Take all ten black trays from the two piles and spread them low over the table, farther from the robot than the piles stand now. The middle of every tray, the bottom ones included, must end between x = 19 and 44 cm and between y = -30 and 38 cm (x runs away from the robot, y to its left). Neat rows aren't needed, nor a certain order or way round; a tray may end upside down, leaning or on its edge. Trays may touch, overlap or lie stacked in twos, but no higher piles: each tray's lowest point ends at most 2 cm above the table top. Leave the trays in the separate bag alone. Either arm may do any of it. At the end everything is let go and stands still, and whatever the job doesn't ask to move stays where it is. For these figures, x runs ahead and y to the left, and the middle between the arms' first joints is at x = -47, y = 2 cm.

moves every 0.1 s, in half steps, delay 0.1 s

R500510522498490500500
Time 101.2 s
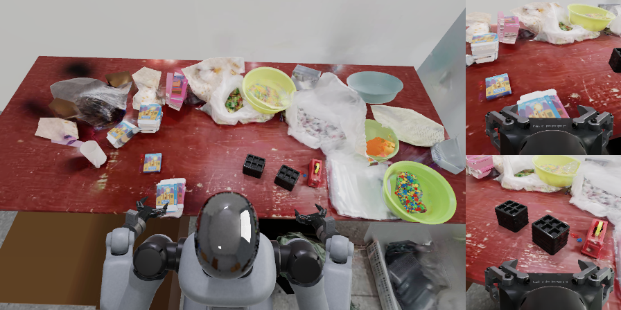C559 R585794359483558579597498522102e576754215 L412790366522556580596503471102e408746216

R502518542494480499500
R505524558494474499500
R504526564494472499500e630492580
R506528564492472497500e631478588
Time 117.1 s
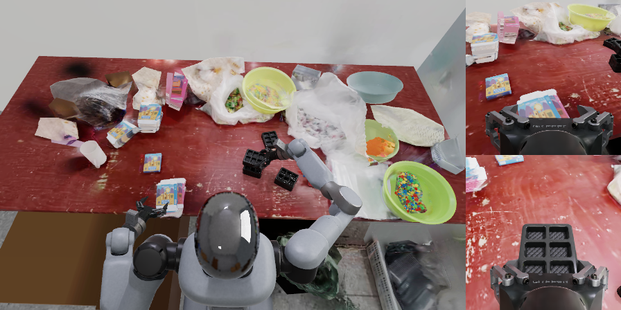C559 R531816435438574524536500593093e608741336 L412790366522556580596503471102e408746216

R489488557500526500490
R492494563500530500490
R490502563500530502490
R490510561500528502490
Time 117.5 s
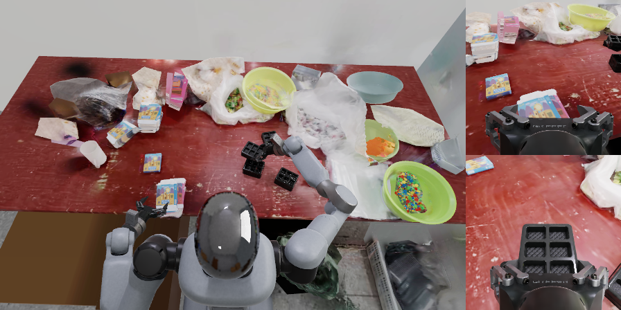C559 R529815449444574537556500583093e603744339 L412790366522556580596503471102e408746216

R492518561500528500490
R492522561500528500490
R491530557500528500490
R493536555498528500490
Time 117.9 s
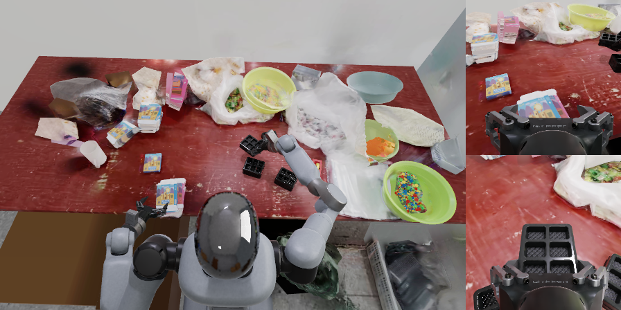C559 R528818460452574547570499572093e596748342 L412790366522556580596503471102e408746216

R493540551498526500490
R493540553500524500490
R495544549500524502490e446506525
R496542543498522502490e448500525
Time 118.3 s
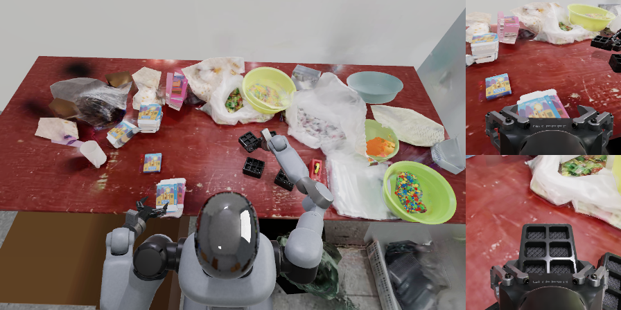C559 R525826472462573556583501556093e584752347 L412790366522556580596503471102e408746216

R505530528498514496490
R500522524500510498490
R500520524502510500490
R502520520500510500490
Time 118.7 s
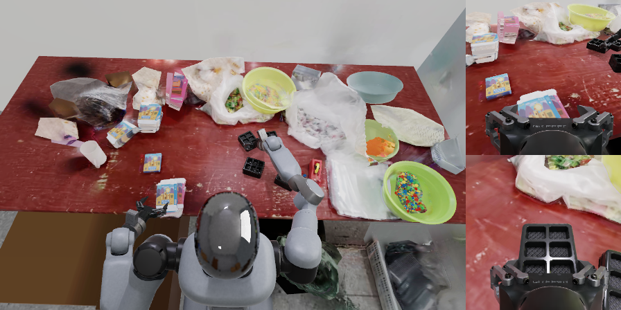C559 R525832477468574559587499549093e576752350 L412790366522556580596503471102e408746216

R502518516500508500490
R501512514
R503508510e489486513
R503508508500502500490e493484513
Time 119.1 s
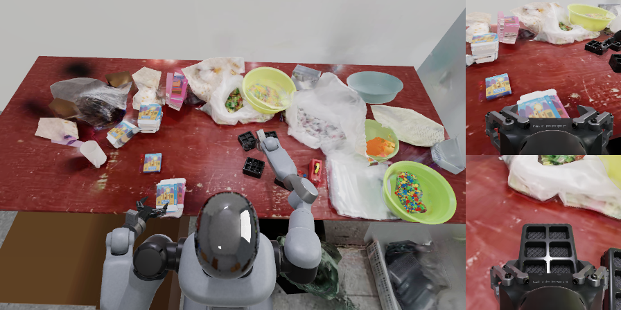C559 R524835479469574560589501545093e571752352 L412790366522556580596503471102e408746216

R507512507
R505512506
R503510506500502498490
R505506506
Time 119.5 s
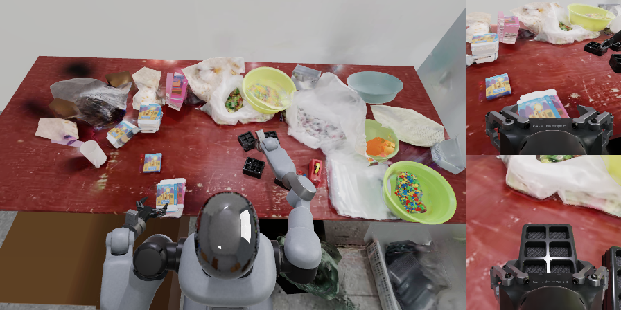C559 R525837480470574560590500544093e570751353 L412790366522556580596503471102e408746216

R504504502
R504502500
R504502500
R504502500
R504502498
R504502498
R504502500
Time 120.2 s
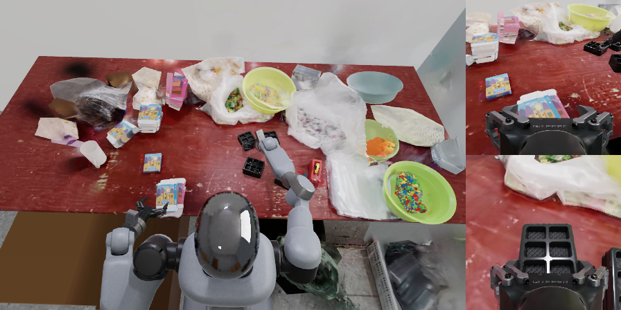C559 R524837480471574560590500544093e569751353 L412790366522556580596503471102e408746216

R506504499
R506504499
R506502499
R506502499
R506502499
R506504499500500500514
R506504499500500500510
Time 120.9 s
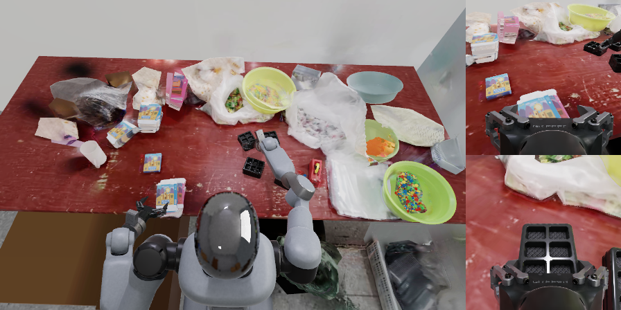C559 R524837480470574560590500544093e570751353 L412790366522556580596503471102e408746216

R511490489500500500508
R514476477
R519460464
R514450456502496500500
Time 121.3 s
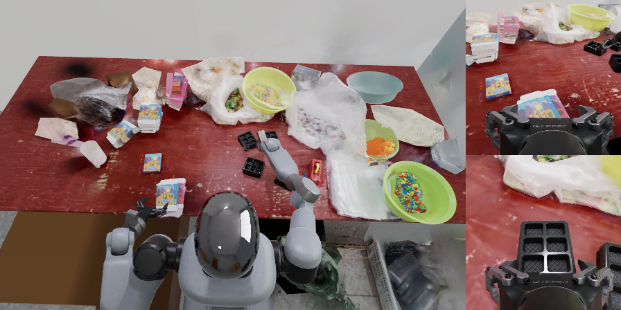C559 R528834476471575560590500543102e578751349 L412790366522556580596503471102e408746216

R513452449502488500500e585484468
R513458445502482502500e584472472
R521468442502476498500
R518470440502472500500
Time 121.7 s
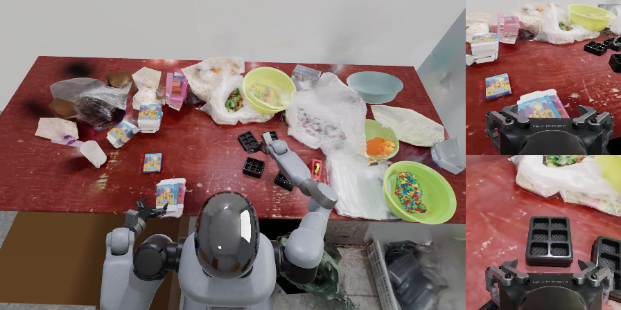C559 R531827466466574557586500551102e592750343 L412790366522556580596503471102e408746216

R518474438502470500500
R522480438500468498500
R520484436500466498500
R522486438502466498500
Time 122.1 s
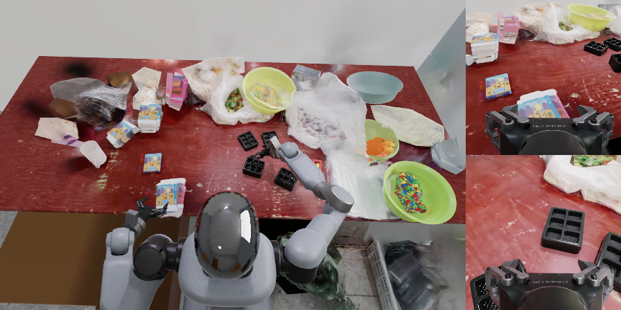C559 R534822451452574547570501571102e605743337 L412790366522556580596503471102e408746216

R524496435502466498500
R522498438502468498500
R517500462500482498500
R513500469500484500500
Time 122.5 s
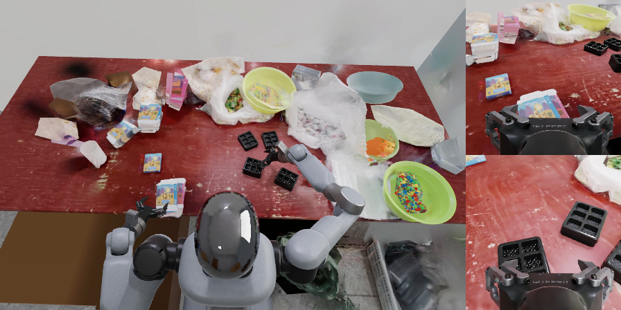C559 R538822440444574537555500584102e611738334 L412790366522556580596503471102e408746216

R509500465500480500500
R519506466500482498500
R516502476502488498500
R512504481502490498500
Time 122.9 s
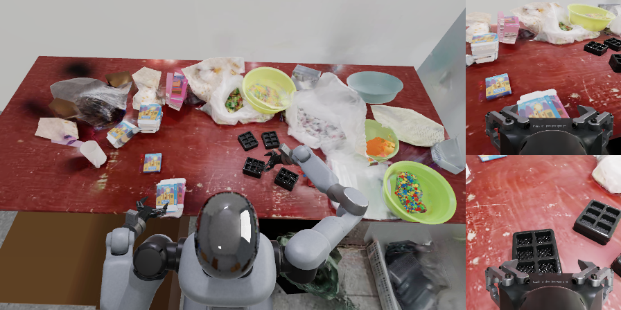C559 R539822434440574530544500590102e613736332 L412790366522556580596503471102e408746216

R508502481500490500500
R507502485500492500500
R511502489500494498500
R507502489500494498500
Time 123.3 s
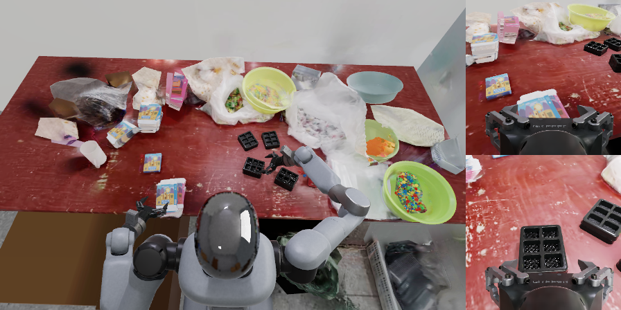C559 R540823430438574526539500592102e615736331 L412790366522556580596503471102e408746216

R507502489502494500500
R509502489502494500500
R507504491500494498500
R503504494
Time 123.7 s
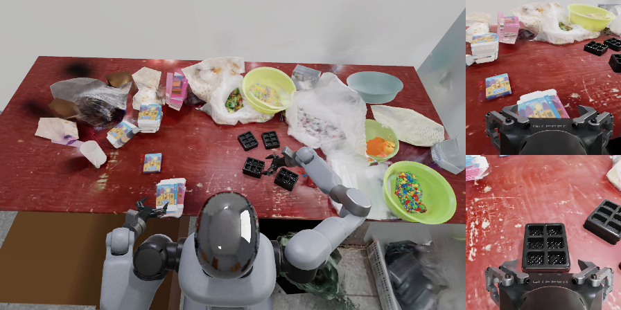C559 R541823428437574524535500594102e615735331 L412790366522556580596503471102e408746216

hold
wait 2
R488512505
R475524510
R461538514
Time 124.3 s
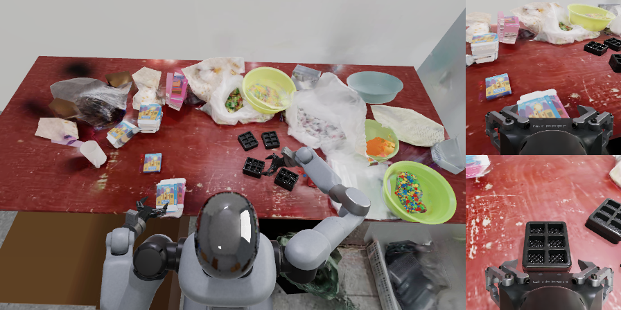C559 R539825429437574524534499594102e613736333 L412790366522556580596503471102e408746216

R459546512
R467542509
R474532506
R486520505
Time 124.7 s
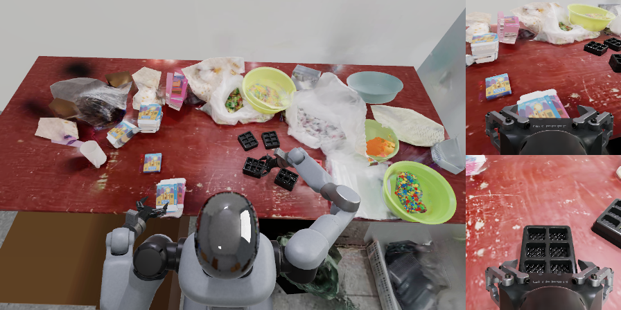C559 R532832431437574523534499594102e608740336 L412790366522556580596503471102e408746216

R492514503
R498508500500500500481
R500506498500500500481
R500492498500500500486
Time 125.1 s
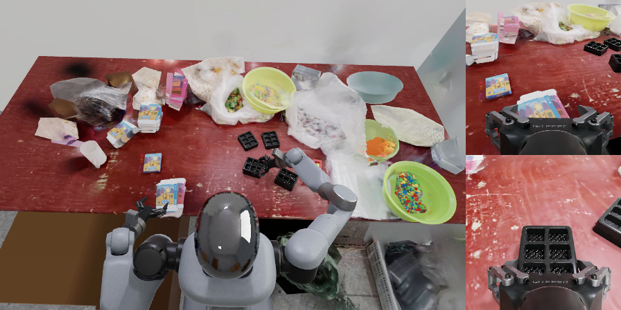C559 R531833432437574523534499594095e606741337 L412790366522556580596503471102e408746216

R498478500498500500490
R488458505500500500490
R477442512502500500490
R481458510e502498500
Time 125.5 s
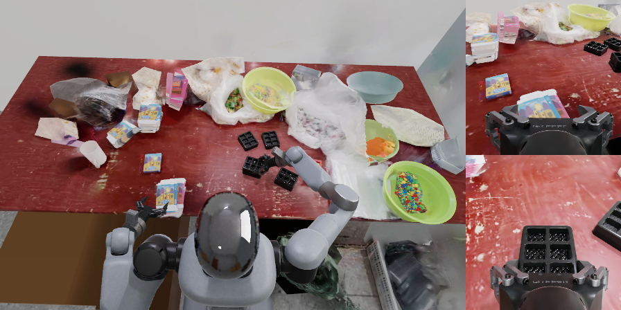C559 R530829432438575523534500594093e607739337 L412790366522556580596503471102e408746216

R493482507e500506498
hold
hold
hold
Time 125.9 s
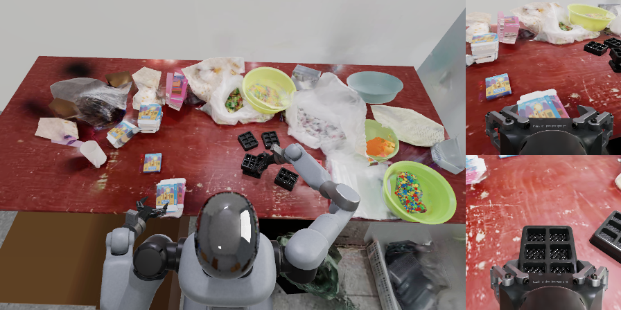C559 R528825433437574523534499594093e607739337 L412790366522556580596503471102e408746216

hold
R479502508500508502490
R459504518500516502490
R439506518498518502490
R434506520498518500490
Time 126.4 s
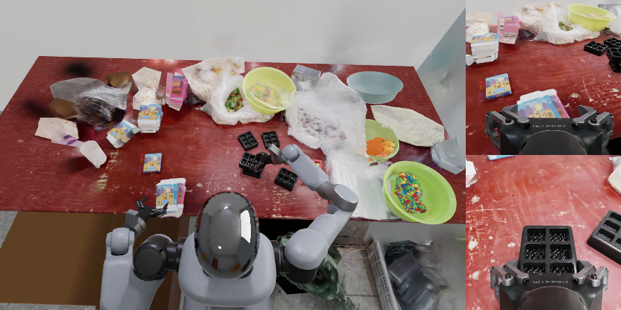C559 R524826436439574528542499591093e606741338 L412790366522556580596503471102e408746216

R434504520500518500490
R432504521500520502490
R434506520500520502490
R434506520500520502490
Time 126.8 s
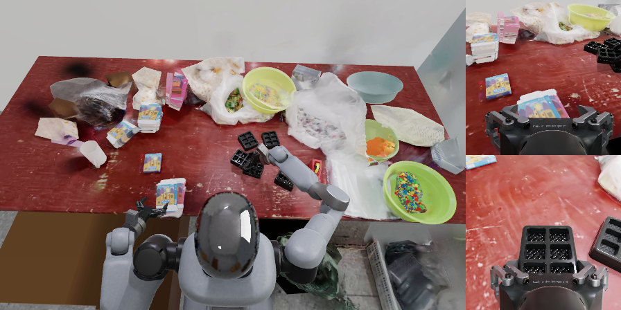C559 R511828442445575538556499583093e598747340 L412790366522556580596503471102e408746216

R434506520500520502490
R434506520500520502490
R434506520498520502490
R436506522498520502490
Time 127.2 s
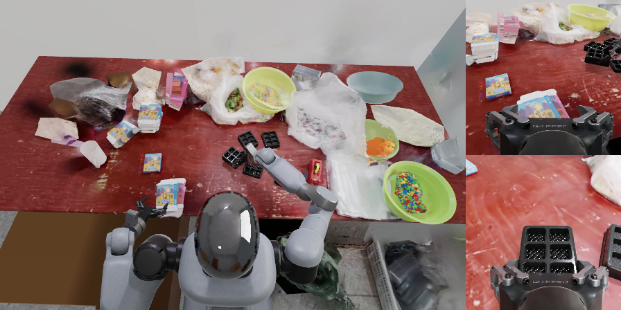C559 R498829446451574546568499573093e589754342 L412790366522556580596503471102e408746216

R438508524500520500490e444514521
R438510522500520500490e442508524
R442514522500520500490
R448512521500518500490
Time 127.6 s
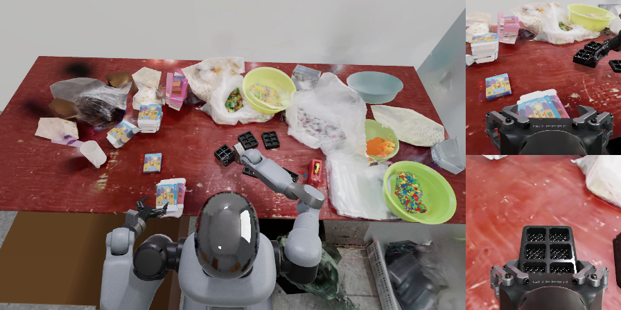C559 R486830452459574553578499562093e578757346 L412790366522556580596503471102e408746216

R463512512498512500490
R473512511498510500490e472488521
R479514512500510500490e478480522
R481512512502506498490
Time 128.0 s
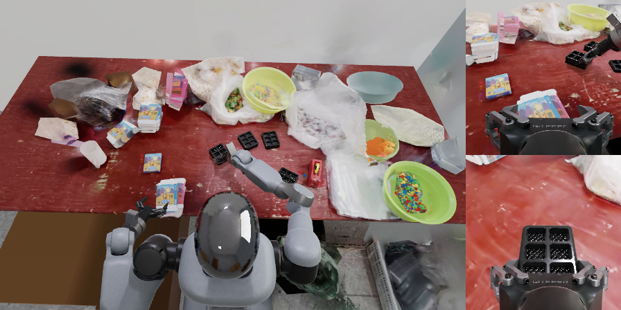C559 R480833454462574556583501556093e569758348 L412790366522556580596503471102e408746216

R483510508500506498490
R487508507
R488508503500504500490e489482515
R494512505e496478516
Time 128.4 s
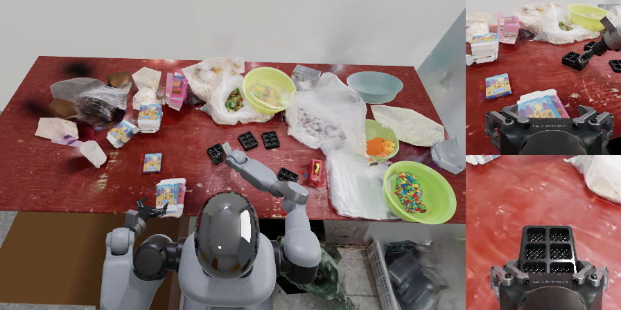C559 R476835455465574557586501552093e565757350 L412790366522556580596503471102e408746216

R501512506
R498510504500502498490
R496508502
R496506500e497488508
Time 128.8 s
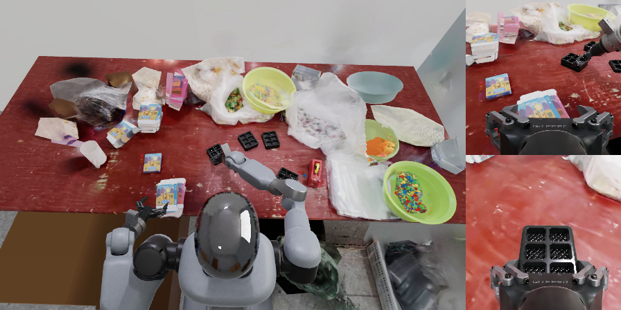C559 R475837456466574558586499551093e563755352 L412790366522556580596503471102e408746216

R500504500e503488508
R504502500
R504502500
R504502502
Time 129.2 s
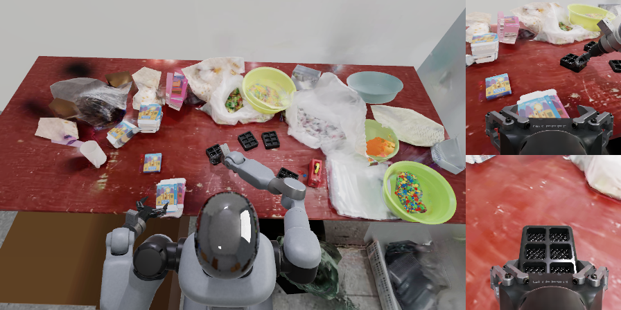C559 R475837456466574558586500551093e563754353 L412790366522556580596503471102e408746216

R504502502
R504502502
R504502500
R504502500
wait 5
R502502500500500500514
R502502500500500500510
R507488489500500500508
R510474479
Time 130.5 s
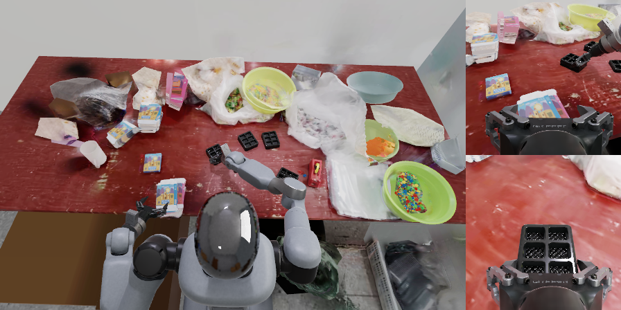C559 R477837455467575558586499551102e566753352 L412790366522556580596503471102e408746216

R513458467e556478501
R512450461e562472500
R529454465502492500500
R537466464502488502500
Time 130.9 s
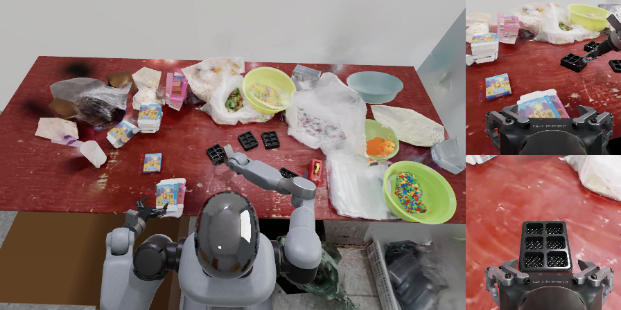C559 R481831449466575557586499551102e575750352 L412790366522556580596503471102e408746216

R554482471502484502500
R556490475502480502500e570452493
R563494482502480500500e564446496
R565498484502480498500
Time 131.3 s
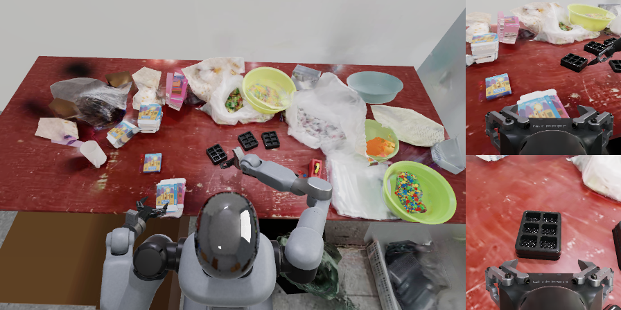C559 R491828443459574553579500561102e589744349 L412790366522556580596503471102e408746216

R563500484500480500500
R563500484500480500500
R565500486502480500500
R565502486502480500500
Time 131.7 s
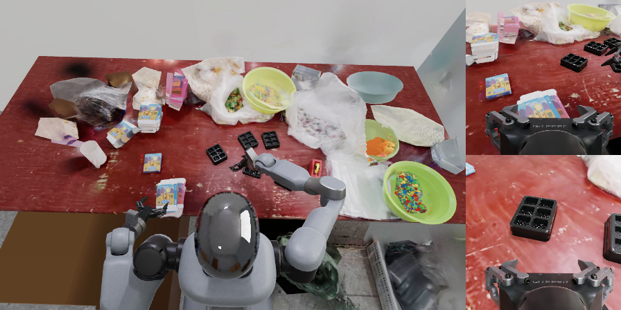C559 R504829439451574546569501572102e599737346 L412790366522556580596503471102e408746216

R567504486502482498500
R567502488502482498500
R565500486500480500500
R567502486500480500500
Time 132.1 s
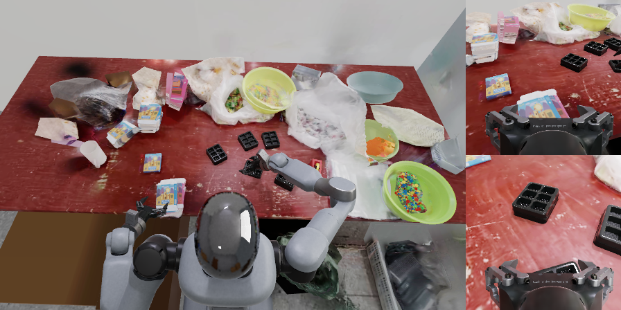C559 R518830434444574537556501583102e607731342 L412790366522556580596503471102e408746216

R569502487502482500500
R565504488502482500500
R542502496502490498500
R534500497502492498500e507504491
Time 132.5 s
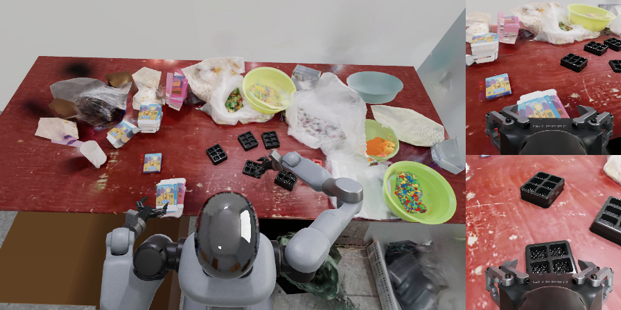C559 R530831431441574531547500588102e610729340 L412790366522556580596503471102e408746216

R527498491500488500500e507506491
R536500495500490502500
R528500497502492502500
R522502498500494500500
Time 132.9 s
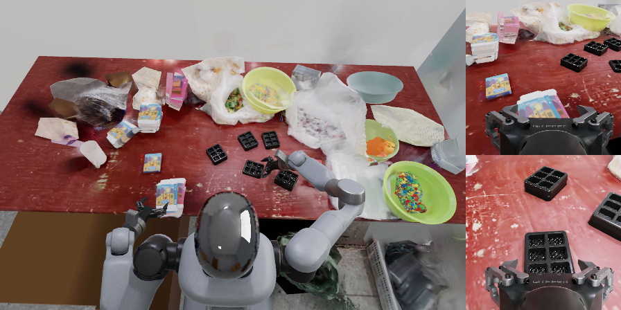C559 R536831430438574527540500592102e612729338 L412790366522556580596503471102e408746216

R518504494500494500500
R514500497
R510500497500496500500
R510500497500494500500
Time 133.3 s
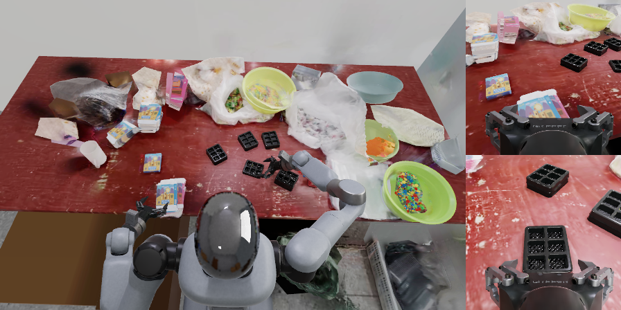C559 R539832428438574525537500593102e612729338 L412790366522556580596503471102e408746216

R510500499
R508498499502494500500
R506498499
R504498502
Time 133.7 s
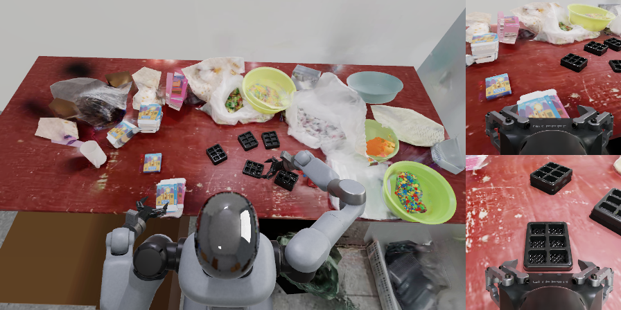C559 R541832428437574523535500594102e612729338 L412790366522556580596503471102e408746216

R498496502
R496496500
R496496500
R496498500
R496498502
R496498502
R496498500
R494496501
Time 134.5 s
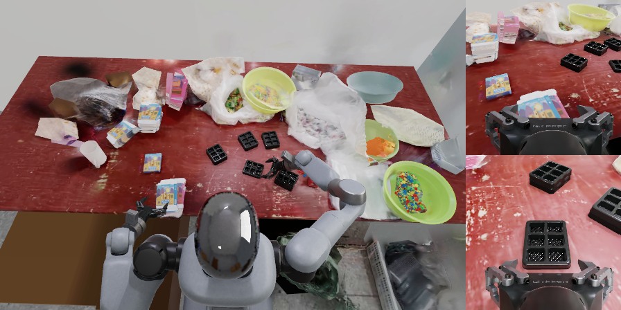C559 R542832428437574523534500594102e611729339 L412790366522556580596503471102e408746216

R494496501
R494496501
R494498501
R496498500
R496498500
R496498500
R482506506
R467514509
R455522512
R453526514
R463522514
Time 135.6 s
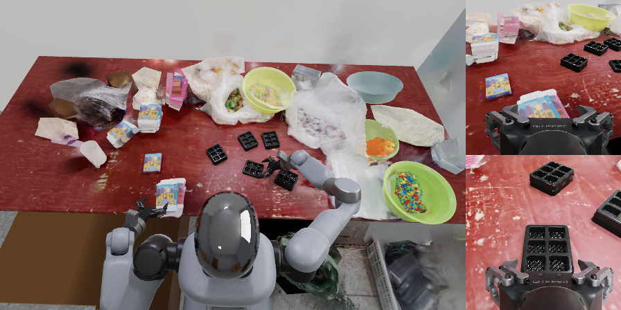C559 R535836430437574523534499594102e608731341 L412790366522556580596503471102e408746216

R473516509
R485508507
R488502505
R492498503500502500480
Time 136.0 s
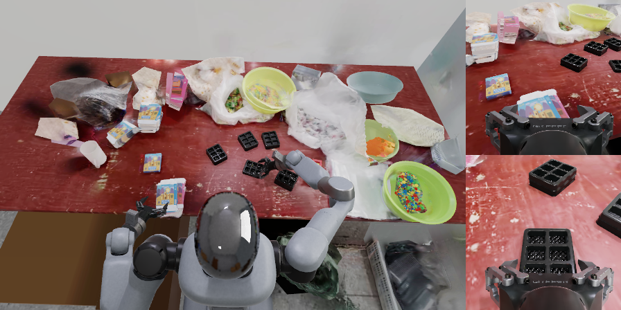C559 R532838431437574523534499594102e605733343 L412790366522556580596503471102e408746216

R494498503500502500480
R494484501500500502486
R498472504500500502491
R503452516500500502491
